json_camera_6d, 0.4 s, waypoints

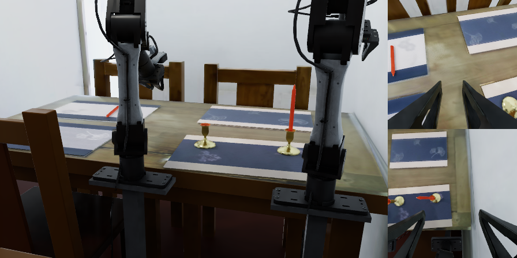R 404 -201 983, 12 68 72, 96 9 -25, 98. L -134 -153 1306, 28 51 81, 91 13 -39, 38. Camera 409, 1 -95 -30
{"right": {"position": [0.404, -0.201, 0.983], "rotation": [0.236, -0.725, 0.647, 0.964, 0.090, -0.251], "gripper": 0.098}, "left": {"position": [-0.134, -0.153, 1.306], "rotation": [0.312, -0.848, 0.429, 0.909, 0.135, -0.395], "gripper": 0.038}}

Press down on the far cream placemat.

{"right": {"position": [0.404, -0.201, 0.983], "rotation": [0.236, -0.725, 0.647, 0.964, 0.091, -0.250], "gripper": 0.098}, "left": {"position": [-0.259, -0.147, 1.409], "rotation": [0.192, -0.891, 0.412, 0.966, 0.098, -0.238], "gripper": 0.038}}
